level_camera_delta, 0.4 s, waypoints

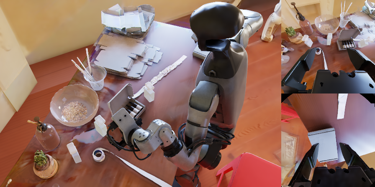R 295 947 984, -7 100 -5, -74 -2 67, 55. L -75 811 443, -53 60 60, 73 -4 68, 82. Camera 1005, 0 81 59, 100 0 0

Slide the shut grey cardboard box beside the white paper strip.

R532506563526473482499 L500500500
